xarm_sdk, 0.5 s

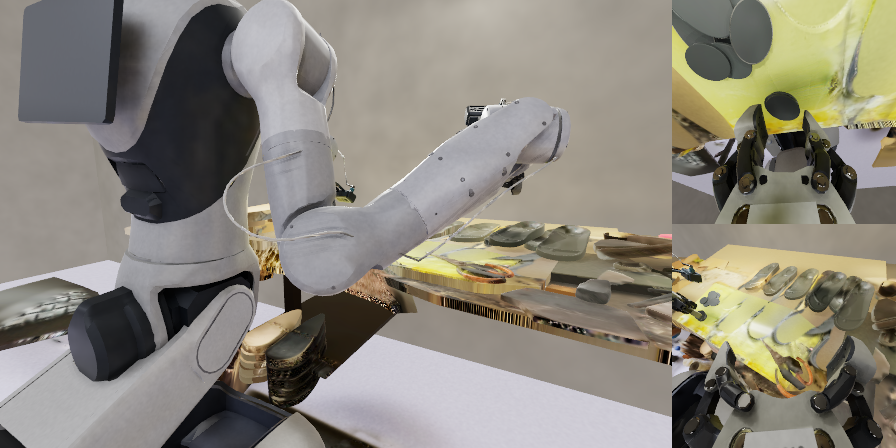R 352 -444 193, 88 37 -30, 37 -93 -5, 126. L 411 -21 32, 13 -4 -99, -26 -97 0, 49. Camera -410 -588 235, 83 54 -17, 54 -84 -1
right.set_servo_cartesian([351.6, -443.8, 192.8, -171.1, -72.3, 13.3])
right.set_gripper_position(850)
left.set_servo_cartesian([411.0, -21.0, 31.9, 179.9, -7.6, -14.9])
left.set_gripper_position(332)

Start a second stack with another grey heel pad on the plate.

left.set_servo_cartesian([432.7, -6.3, 69.5, 183.8, -10.3, -34.4])
left.set_gripper_position(328)
